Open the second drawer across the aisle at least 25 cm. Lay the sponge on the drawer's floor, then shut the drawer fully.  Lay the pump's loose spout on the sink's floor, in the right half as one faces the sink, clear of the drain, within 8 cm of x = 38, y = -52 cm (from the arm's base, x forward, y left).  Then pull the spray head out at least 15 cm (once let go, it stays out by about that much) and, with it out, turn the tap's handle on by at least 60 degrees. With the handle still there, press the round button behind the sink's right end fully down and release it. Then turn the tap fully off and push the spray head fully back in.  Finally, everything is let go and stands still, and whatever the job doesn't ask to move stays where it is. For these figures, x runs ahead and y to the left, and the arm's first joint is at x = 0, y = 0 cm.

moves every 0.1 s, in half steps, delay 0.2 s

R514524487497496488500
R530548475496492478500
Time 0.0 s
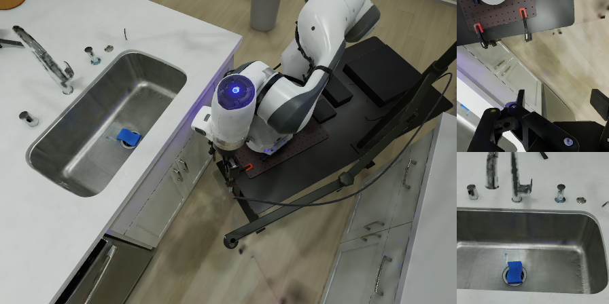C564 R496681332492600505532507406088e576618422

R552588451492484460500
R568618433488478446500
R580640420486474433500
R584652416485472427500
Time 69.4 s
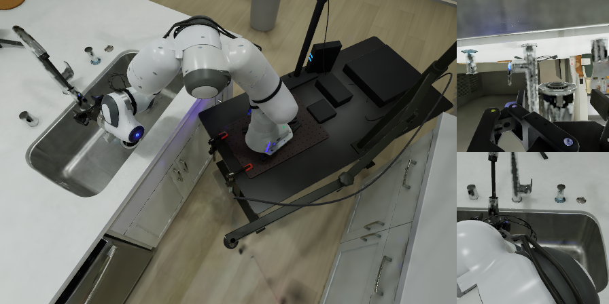C564 R346722414420523555443494418088e481627382

R504504498
R504504498
R504504498
R504504498
R504502498
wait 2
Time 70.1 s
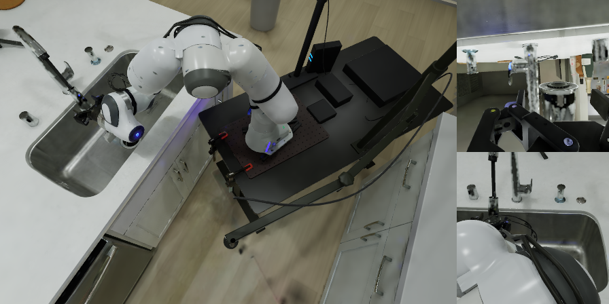C564 R346722415420524555443495418088e481627383

hold
hold
hold
hold
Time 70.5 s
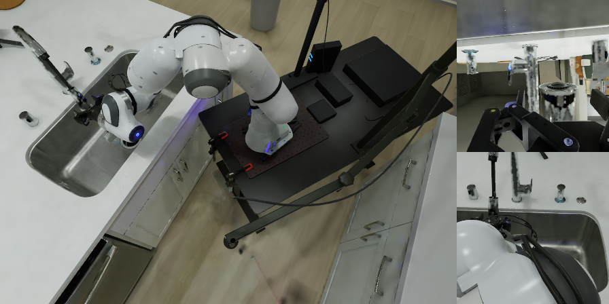C564 R346723414420524554443495418088e482626383

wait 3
R517486479
R532470460
R557446433
R578426417
R592402447497512495500
R601388485495518485500
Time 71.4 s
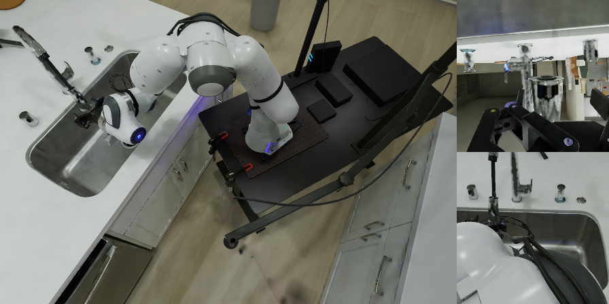C564 R351718406419525553445495417088e488622383

R590382559490528474490
R578384618486532465490
R566390654483534459486
R557400663481534456494
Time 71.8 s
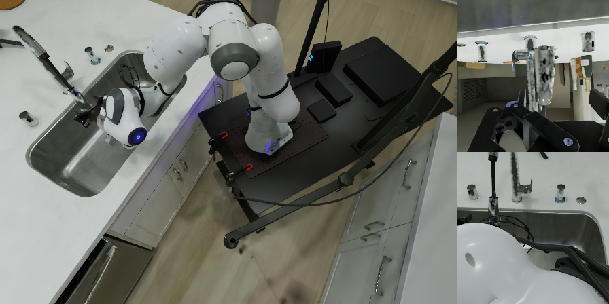C564 R362702407428535560436498424078e501612389

R546408662480530454488
R530414656479526457493
R485438651481514460482
R447462651484502466487
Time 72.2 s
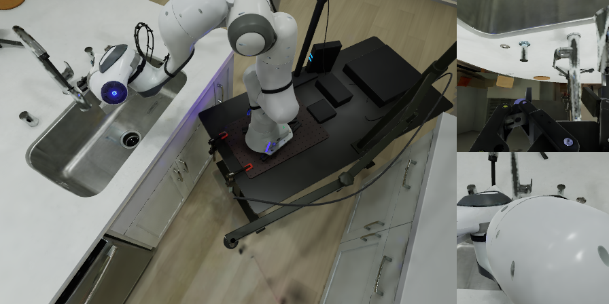C564 R370688429447553566425506434067e511607399

R399506628487484477478
R360540606491472486488
R334572583496462495478
R318592568496458500489
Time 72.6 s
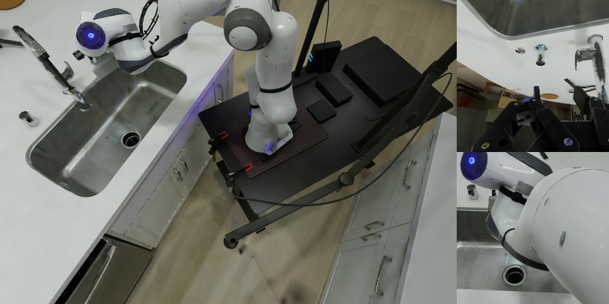C564 R367681449455569557428510431045e509608403

R312602560497456504479
R311604558495456504489
R314602559494454505479
R314600561490454507489
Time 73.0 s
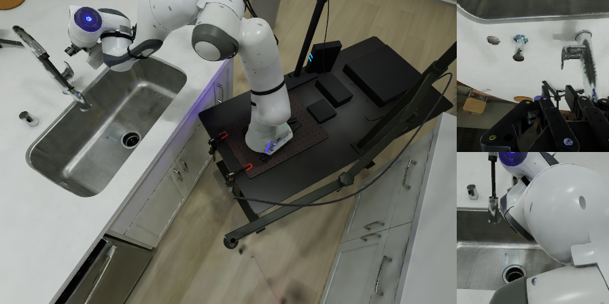C564 R343693459442571541449507414018e489620407

R330590561488460508482
R344584558488468508493
R369578551488480508493
R391576541489488505500
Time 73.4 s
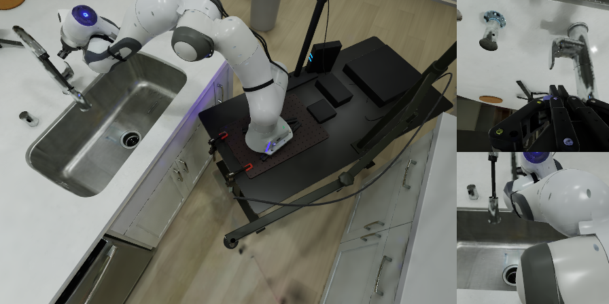C564 R323704466433570525471506405000e474636420

R411570531488496503500
R425566524490500502500
R448550520489502501500
R465538519491504500500
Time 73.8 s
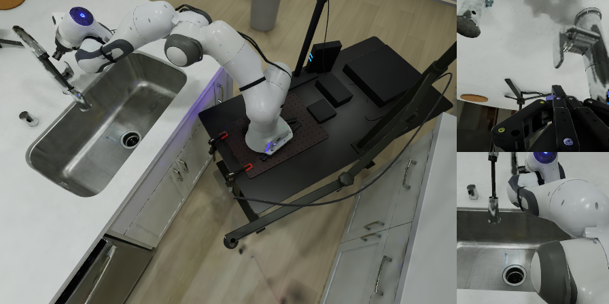C564 R312711469430569520477504403000e466650427

R479528517491504500500
R486524513492504497500
R492524511492504497500
R494526507492502497500
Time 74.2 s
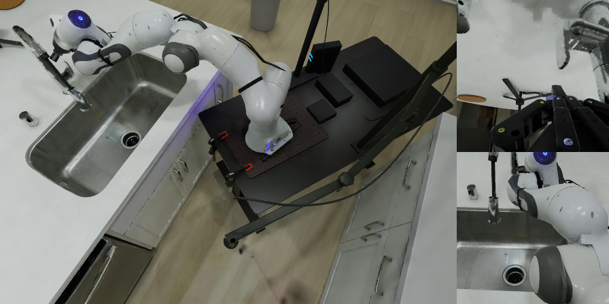C564 R307713470429568519477503403000e463659428

R493520508493502499500
R493508508
R494494512
R498488510
